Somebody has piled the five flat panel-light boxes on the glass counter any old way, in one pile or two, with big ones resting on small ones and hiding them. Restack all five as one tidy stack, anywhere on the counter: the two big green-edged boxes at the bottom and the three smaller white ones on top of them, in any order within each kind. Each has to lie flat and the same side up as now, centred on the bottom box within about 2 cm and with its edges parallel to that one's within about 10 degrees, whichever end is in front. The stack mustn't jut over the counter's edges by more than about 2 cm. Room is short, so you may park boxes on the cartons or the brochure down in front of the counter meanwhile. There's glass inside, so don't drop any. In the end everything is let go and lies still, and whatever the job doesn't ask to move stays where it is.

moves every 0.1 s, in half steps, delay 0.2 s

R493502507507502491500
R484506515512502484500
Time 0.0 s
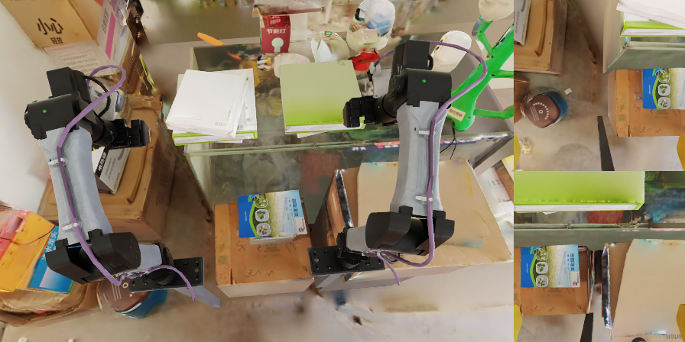C561 R567650370499589545600499505093 L415652357499590544600497508094

R479506522519504477500
R482492525526508474500
R470492525531506469500
R453498524533500466500
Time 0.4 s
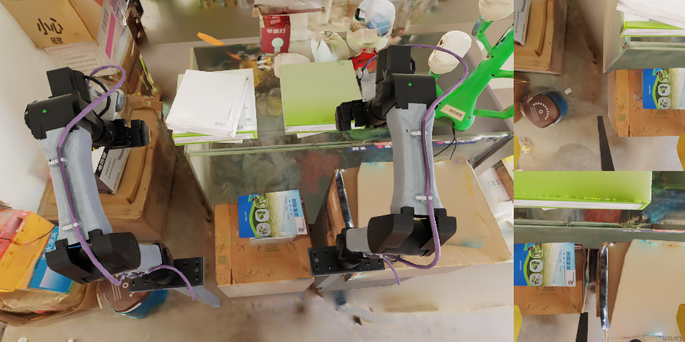C561 R563654372503589545599493508093 L415652357499590544600497508094

R462498518528502473500
R465498520530502475500
R459496523532502473500
R460496519529500477500
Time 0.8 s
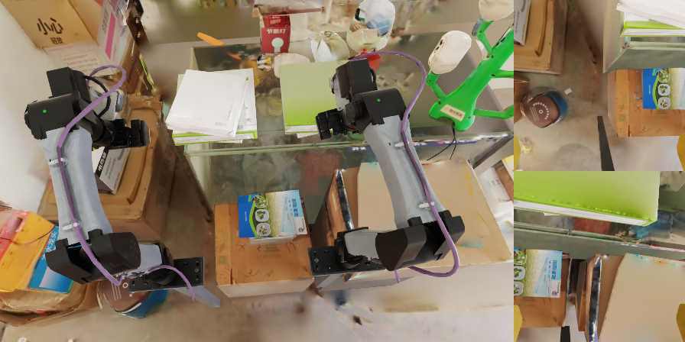C561 R554658373513584552596477513093 L415652357499590544600497508094

R455496519531498477500
R453498522532500475500
R456500519529500477500
R451502520526498476500
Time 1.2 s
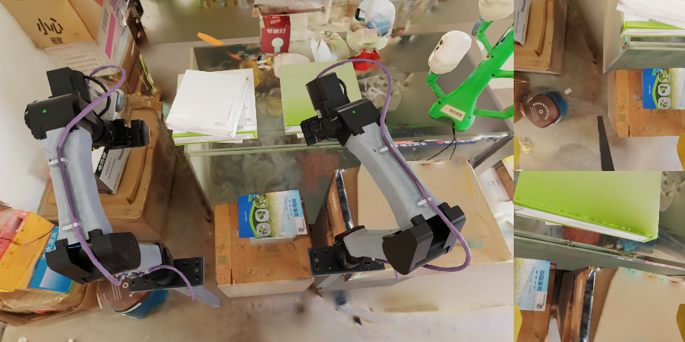C561 R545662374520578560591463517093 L415652357499590544600497508094

R449510524528498473500
R451512522524498476500
R447516521524496474500
R445510523526496474500
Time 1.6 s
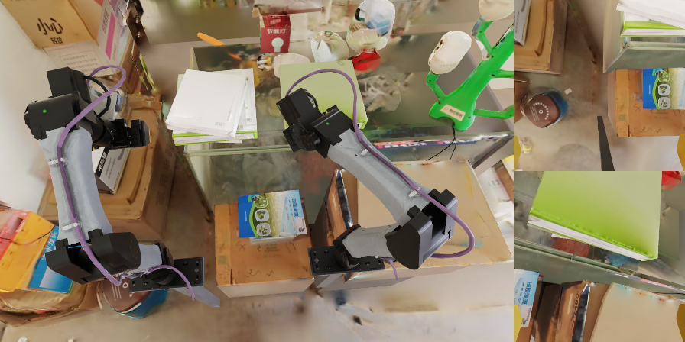C561 R536664375524570567585452520093 L415652357499590544600497508094

R451508520524498476500
R446514519524496474500
R442514519526494472500
R450510516524494474500
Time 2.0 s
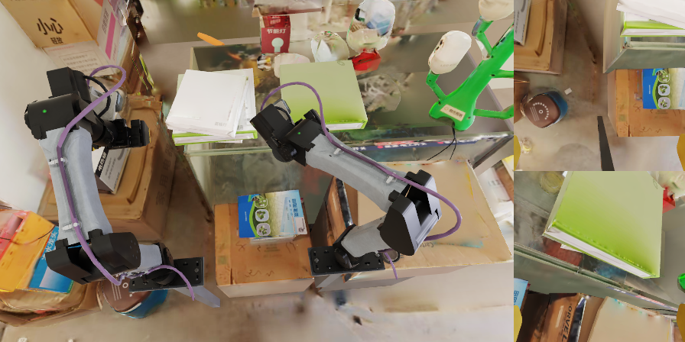C561 R524670377528561574575438523093 L415652357499590544600497508094

R444512515524494472500
R442512517525492468500
R448508514524494472500
R442510515524492470500
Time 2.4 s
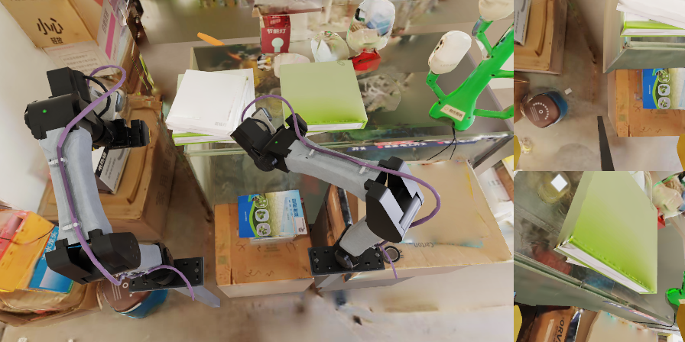C561 R515675379530552580566428522093 L415652357499590544600497508094

R440510516525490468500
R445506513522492470500
R439510512521492468500
R435510512523492468500
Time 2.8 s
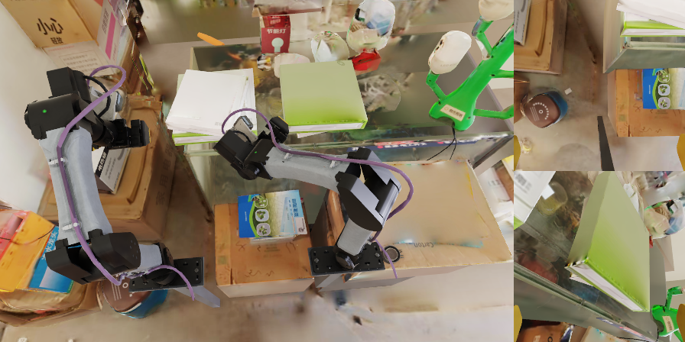C561 R504679381530541586554418520093 L415652357499590544600497508094

R443500513522492474500
R437498512523492476500
R435494514524492476500
R433502513524492474500
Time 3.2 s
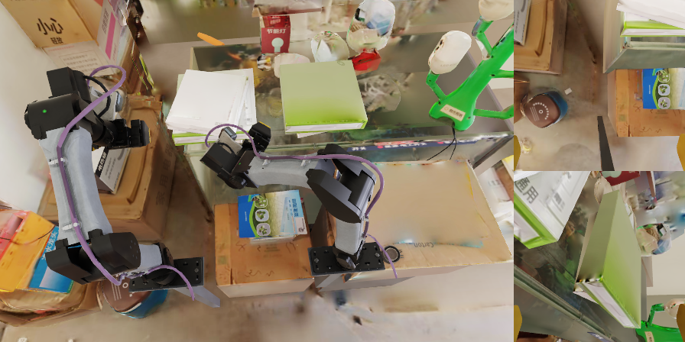C561 R496685382530533589540411520093 L415652357499590544600497508094

R435506510522492474500
R442498507521494478500
R450496506519496481500
R456500503517496481500
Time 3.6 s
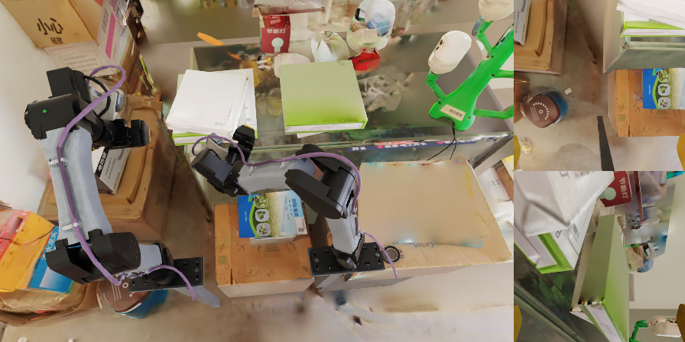C561 R485689384526522594527405515093 L415652357499590544600497508094

R462502502515498481500
R464502502515498481500
R467504499515498481500
R467506499513496482500
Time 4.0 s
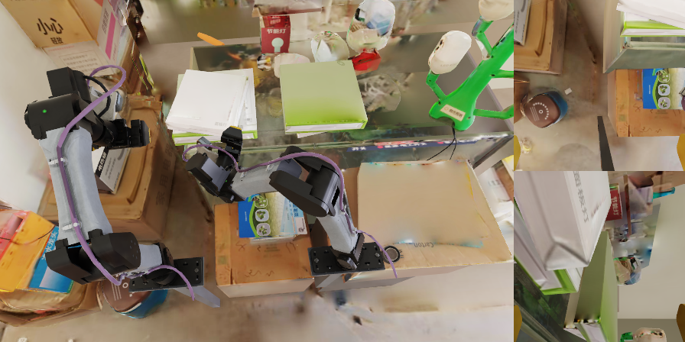C561 R478690385523514596518402510093 L415652357499590544600497508094

R469508497514496484500
R467508497512496484500
R467510497512496484500
R465512499510496484500
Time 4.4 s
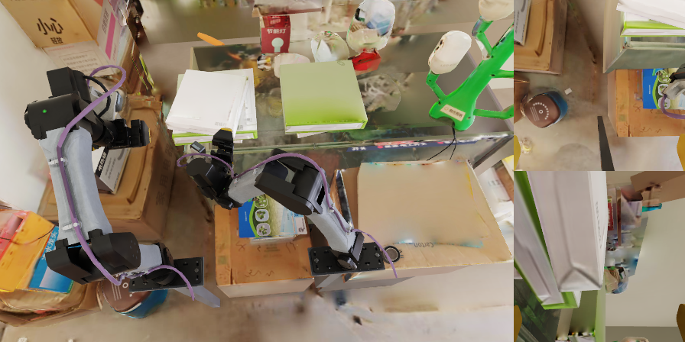C561 R473693386521507598508400505093 L415652357499590544600497508093

R460510502510496488500
R470502513507496495500
R479498520506496501500
R490498524505496503500
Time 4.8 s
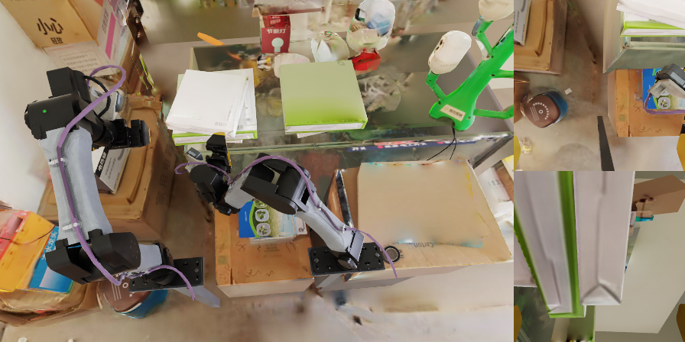C561 R469698386519503598498400503093 L415652357499590544600497508093

R489498522503496506500
R494502523
R494504523502498502500
R492504524
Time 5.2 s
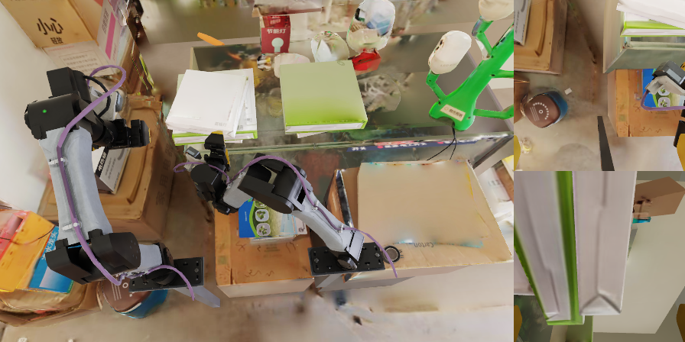C561 R468698388519501598497400501093 L415652357499590544600497508093

R494504525
R496504525502498502500
R493502521
R490502516
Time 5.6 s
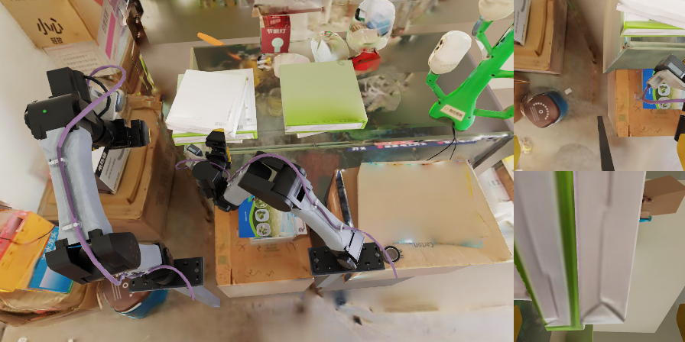C561 R469698391520501598497400501093 L415652357499590544600497508093

R487502510
R487500508
R489500508
R491500506
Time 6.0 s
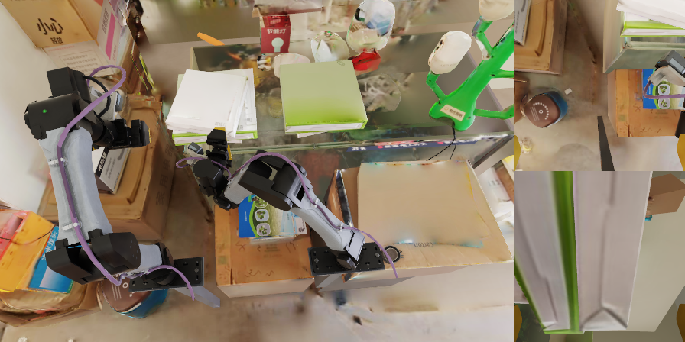C561 R469698392520501598497400501093 L415652357499590544600497508093

R497500505
hold
hold
hold
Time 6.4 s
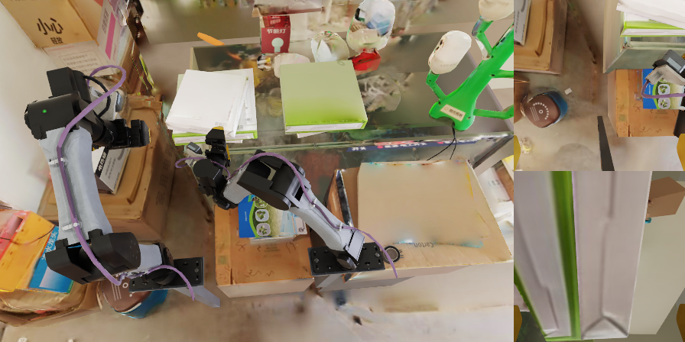C561 R468698393518500598498400500093 L415652357499590544600497508093

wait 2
R508502513
R518504525498498500500
R522504539
R521506545
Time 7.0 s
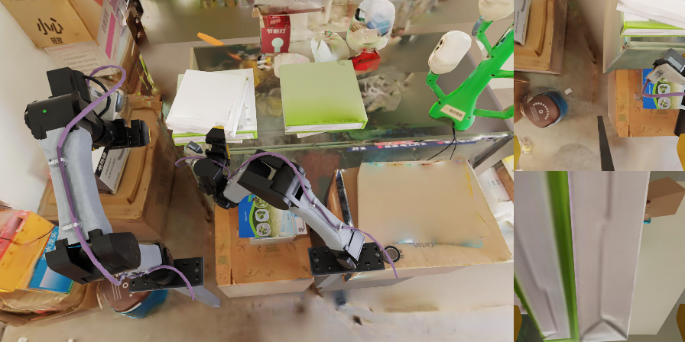C561 R468698394518500598498400500093 L415652357499590544600497508093

R513504528498500500494
R502502512498500500494
R502504510
R502504510498500500500
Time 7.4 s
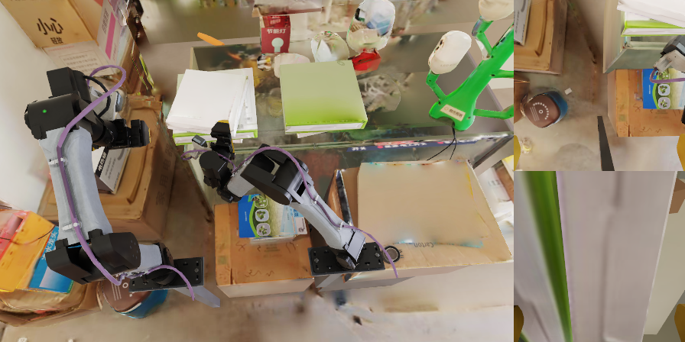C561 R472699399519500598498400500089 L415652357499590544600497508093

R502504510494500501460
R504506510490500500460
R503502508488500502460
R505500507486500500473
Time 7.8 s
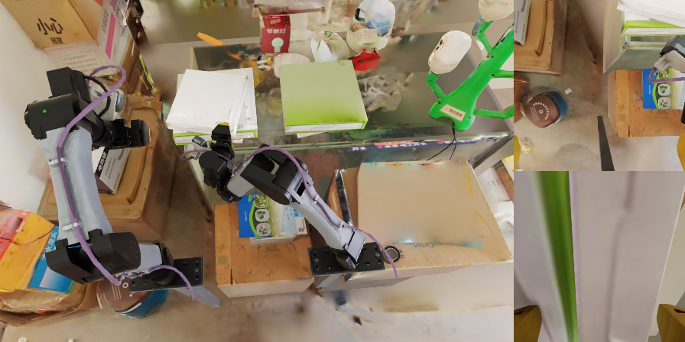C561 R472699399519501598497400501059 L415652357499590544600497508093

R507502505485500496482
R509502505485500496486
R509500491488500500486
R508498474492500499486
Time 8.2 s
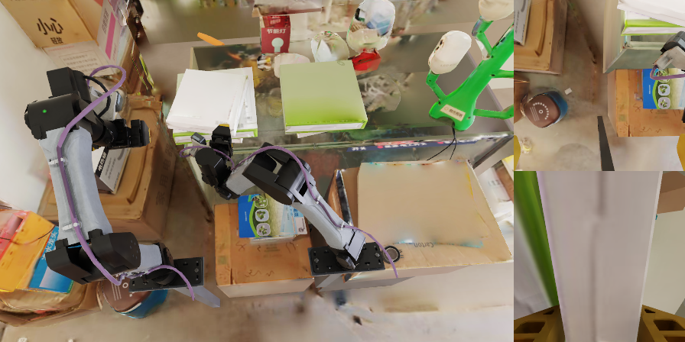C561 R471697400520503598501400503036 L415652357499590544600497508093

R508502462492500499490
R510506450493500497490
R509506454493500497490
R506508446493500497490
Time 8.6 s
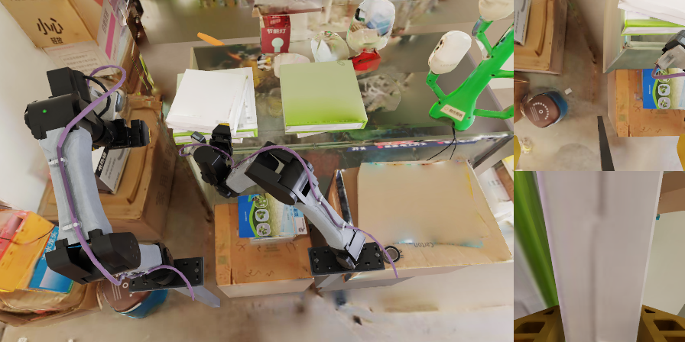C561 R472697400520505598501400505036 L415652357499590544600497508093

R504506447494500499490
R506506446493500497490
R505504453
R505504457
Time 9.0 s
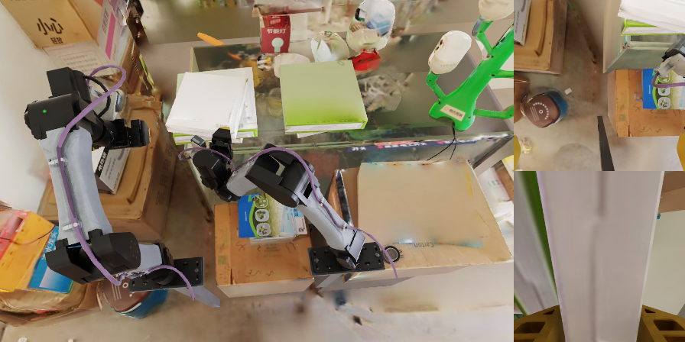C561 R472697396520505598501400505036 L415652357499590544600497508093

R504502459
R503502455495498497490
R501502453495496497490
R501502455495496497490
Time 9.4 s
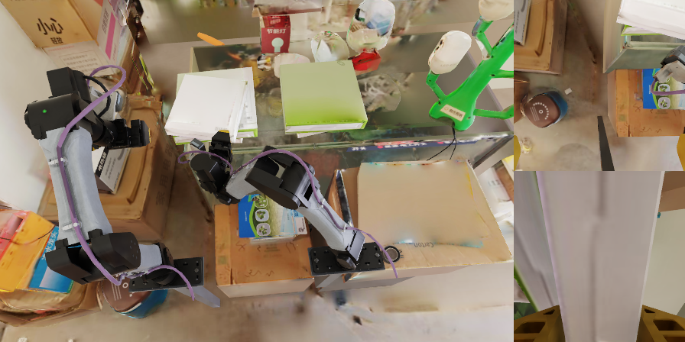C561 R471697393520506598501400506036 L415652357499590544600497508093

R502500463495496497490
R505500469495498497490
R504500473495496497490
R504500473495496497490
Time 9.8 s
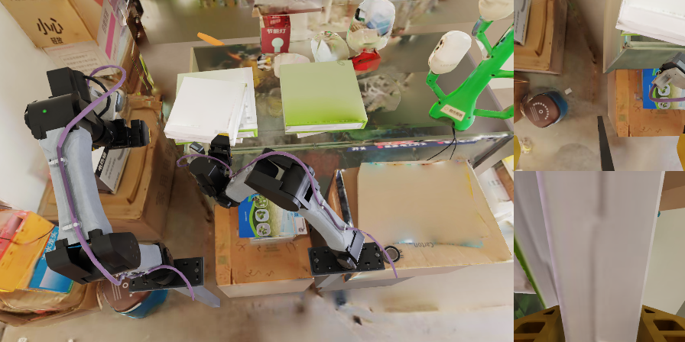C561 R471697390521506598501400505036 L415652357499590544600497508093

R504500473495496497490
R504500473495496497490
R502500477
R500500486
R499502494
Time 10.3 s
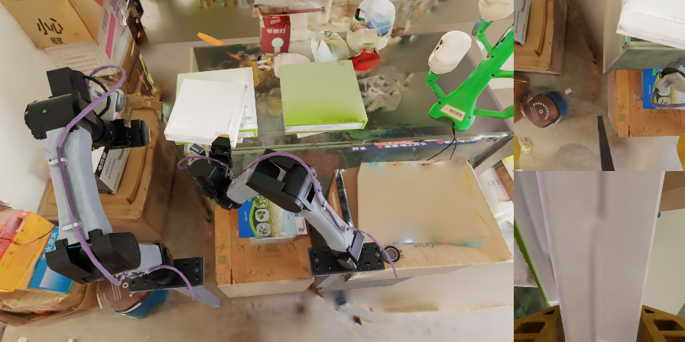C561 R472697388520506598501400506036 L415652357499590544600497508093

hold
hold
hold
hold
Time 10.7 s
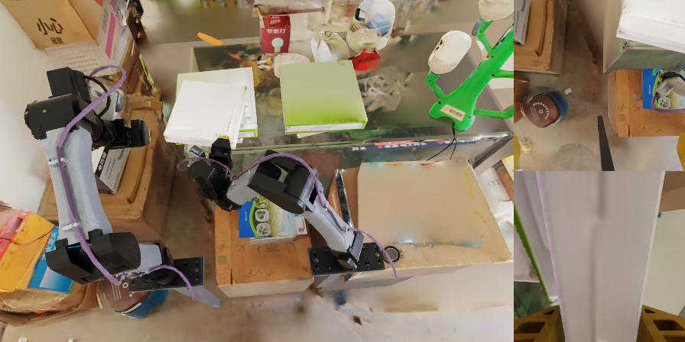C561 R472697387519507598501400507036 L415652357499590544600497508093

R500498500504500499540
R500492498508500501540
R500488498512502502540
R501484504515504506519
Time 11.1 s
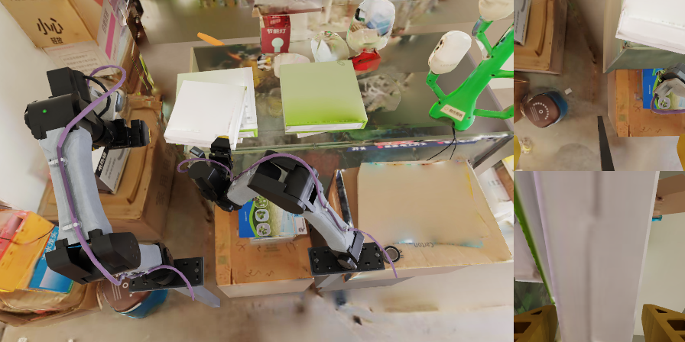C561 R471698387518508598500400508049 L415652357499590544600497508093

R505496507515506504511
R509512507512508502500
R513518506508508501500
R515514506506508501500
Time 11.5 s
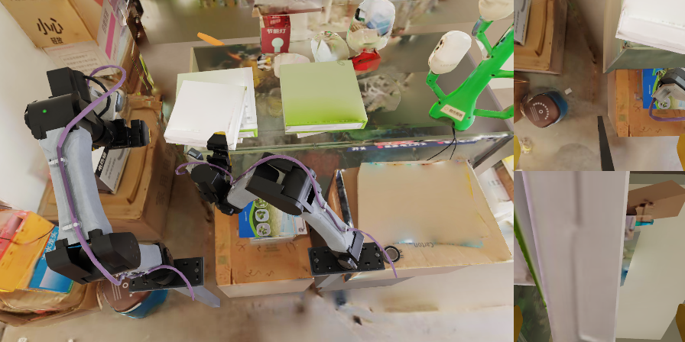C561 R470696385516503599498400504092 L415652357499590544600497508093

R514506496507510503500
R512504486505510505500
R511510478505510503500
R512512474502510500500
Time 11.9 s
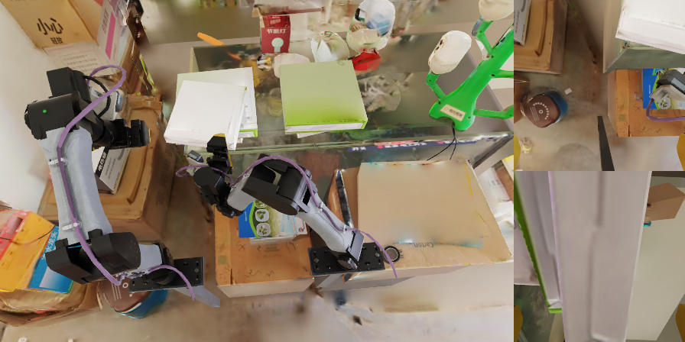C561 R469697384515502599497400502092 L415652357499590544600497508093

R487510492502512500500
R461510510502510500500
R466508518502512500500
R461512520502510500500
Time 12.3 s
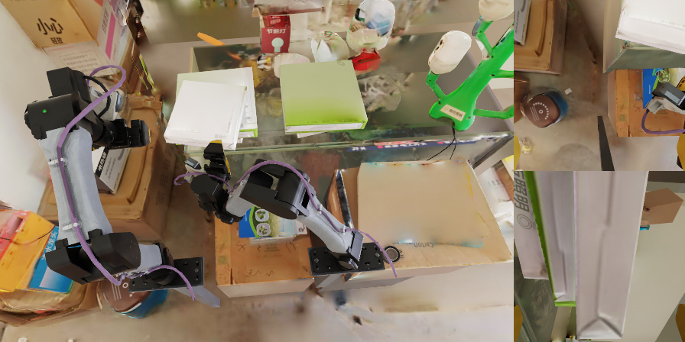C561 R466698380513502599495400503092 L415652357499590544600497508093

R465516520502510498500
R459516521502510498500
R476514516502510498500
R484512515502510498500
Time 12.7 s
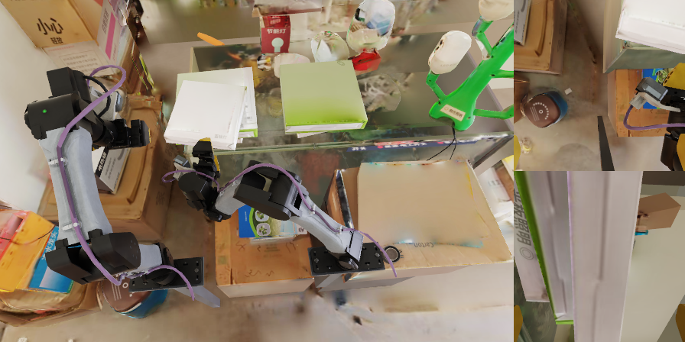C561 R458698382513502599496400502092 L415652357499590544600497508093

R486510516502512500500
R484510517502512502500
R486510516502510502500
R492512513502510502500
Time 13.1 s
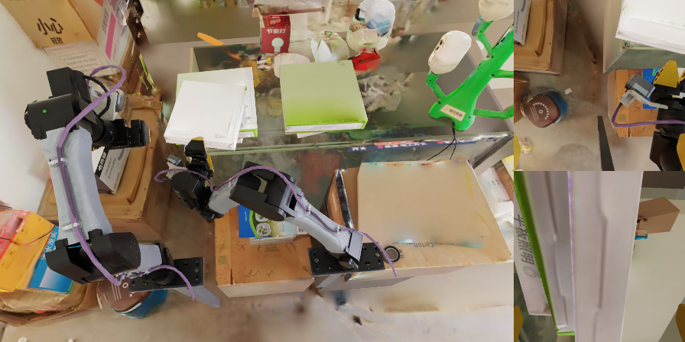C561 R453698383512502599496400502092 L415652357499590544600497508093

R492512513502510502500
R490512514503510504500
R490512514503510504500
R496512515503510504500
